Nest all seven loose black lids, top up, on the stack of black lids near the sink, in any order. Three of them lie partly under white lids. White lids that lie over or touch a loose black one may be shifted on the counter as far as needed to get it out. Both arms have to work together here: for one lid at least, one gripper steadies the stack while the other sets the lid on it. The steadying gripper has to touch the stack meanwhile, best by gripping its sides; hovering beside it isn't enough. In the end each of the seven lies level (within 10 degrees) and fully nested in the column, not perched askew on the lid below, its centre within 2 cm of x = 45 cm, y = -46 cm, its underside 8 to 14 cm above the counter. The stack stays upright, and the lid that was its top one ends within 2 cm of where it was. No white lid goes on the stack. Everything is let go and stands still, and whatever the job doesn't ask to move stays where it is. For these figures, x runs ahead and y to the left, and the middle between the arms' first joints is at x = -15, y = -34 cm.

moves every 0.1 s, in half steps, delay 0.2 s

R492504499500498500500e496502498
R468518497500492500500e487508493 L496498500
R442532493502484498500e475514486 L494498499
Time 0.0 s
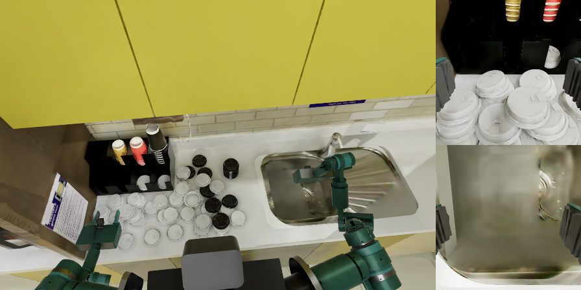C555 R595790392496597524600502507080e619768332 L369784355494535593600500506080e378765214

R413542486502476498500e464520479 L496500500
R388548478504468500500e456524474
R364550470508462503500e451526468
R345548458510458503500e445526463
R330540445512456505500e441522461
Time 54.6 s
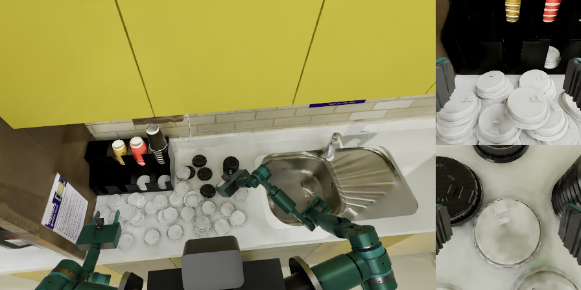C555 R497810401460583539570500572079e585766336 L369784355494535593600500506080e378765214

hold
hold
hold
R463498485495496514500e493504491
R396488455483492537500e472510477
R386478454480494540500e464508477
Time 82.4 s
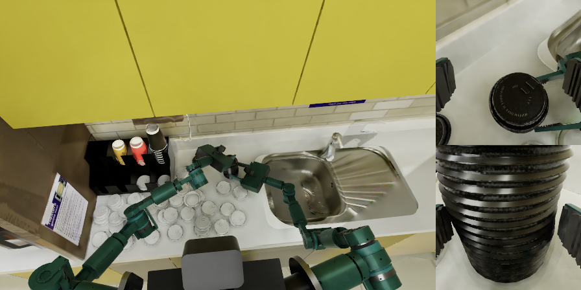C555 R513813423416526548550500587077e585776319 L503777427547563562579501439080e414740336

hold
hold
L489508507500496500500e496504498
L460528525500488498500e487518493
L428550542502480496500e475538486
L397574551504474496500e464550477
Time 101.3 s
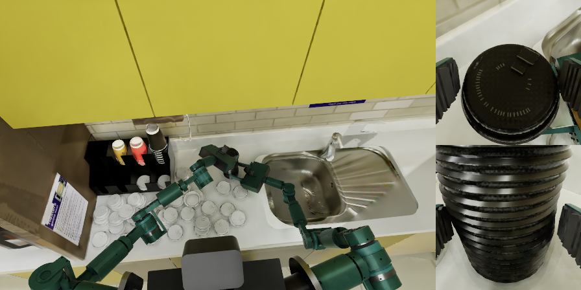C555 R513813423416526548550500587077e585776319 L507776427548563561579500438073e421740332

L498530502
L498560502502500502500
L498558500
L500534498
L500520498e490498505
L500518500e489496509
L498518502
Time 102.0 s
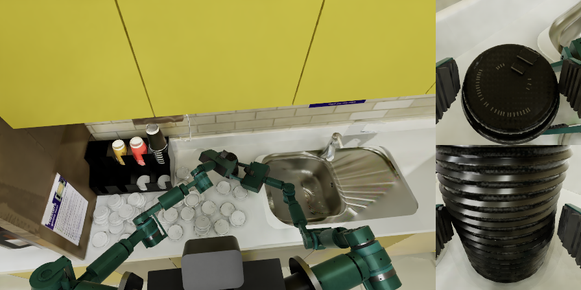C555 R513813423416526548550500587077e585776319 L507787427547564561579501439073e422743330

L500510502
L502506500
L500502500500500500514
L500500498500500500508e492498505
hold
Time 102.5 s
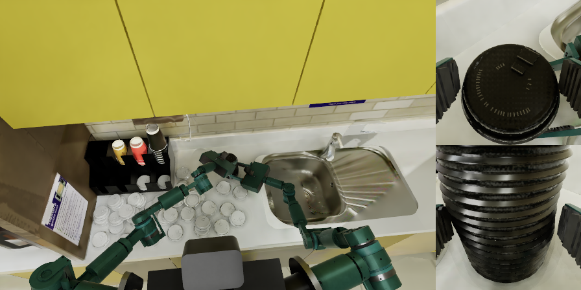C555 R513813423416526548550500587077e585776319 L506790427547563562579501439075e421742331

hold
hold
hold
L497474494
L493450485
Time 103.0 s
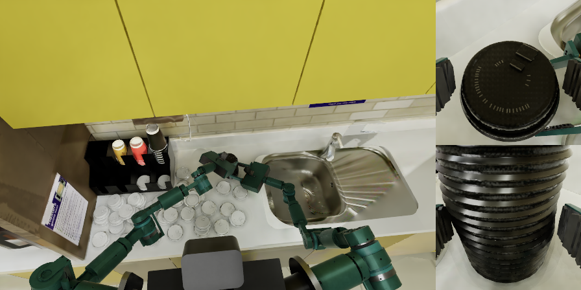C555 R513813423416526548550500587077e585776319 L506791427547564561579501439080e420742331

L487462485
L487486487
L487494489e471500513
L491494489e473496514
L491496493
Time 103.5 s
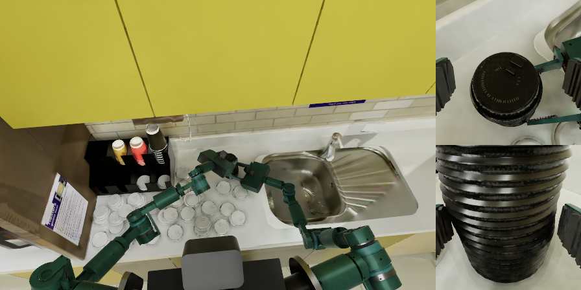C555 R513813423416526548550500587077e585776319 L505783423547563561579501438080e415743333

L495496492
L495496492
L493496491
L495498493e483494511
Le487492511
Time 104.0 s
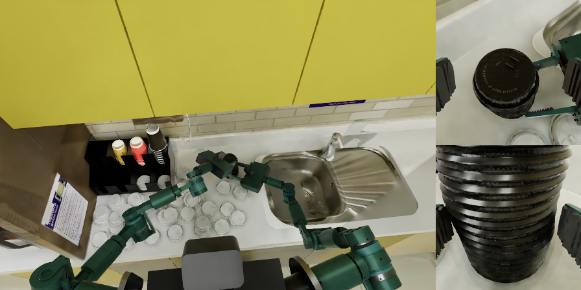C555 R513813423416526548550500587077e585776319 L503781421547563561579501438080e411743335

hold
hold
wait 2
R500500500500500500514
hold
hold
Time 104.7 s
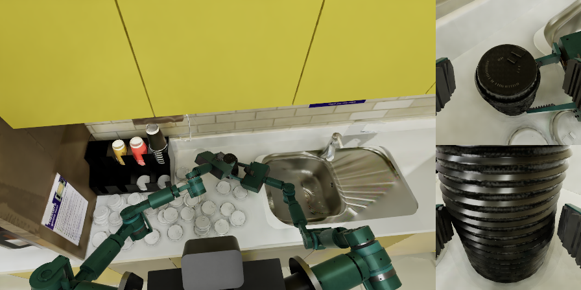C555 R513813423416526548550500587077e585776319 L502781421547564561579501439080e409743336

hold
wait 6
R504496498e503502494
R517486491e511508485
R530474483e523514472
R539466471498500496500e531518463
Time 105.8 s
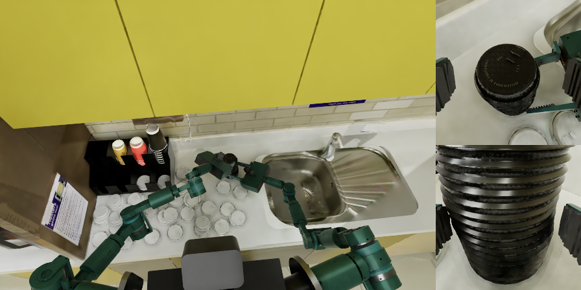C555 R513812423416526548550500587079e586777318 L502781420547564561579501439080e409743336

R546464462497500494500e538518457
R548464454497500494500e540518453
R542466452497500492500e538514455
R536474451497500492500e536512459
R528482460497500494500e527508468
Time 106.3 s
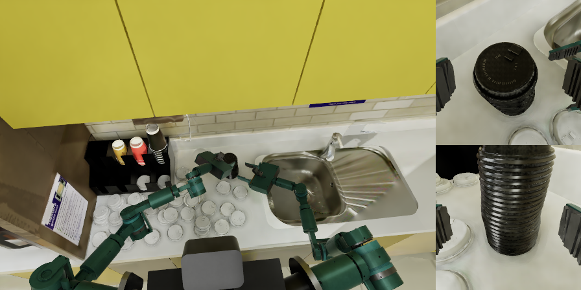C555 R523801414417530548550501587079e594781309 L502781420547564561579501439080e409743336

R516490473e516504481
R507496491e507502493
hold
hold
hold
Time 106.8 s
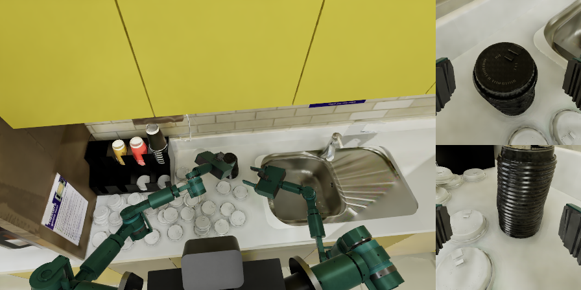C555 R528797406418534547550501587079e599782302 L502781420547564561579501439080e409743336

hold
hold
hold
hold
hold
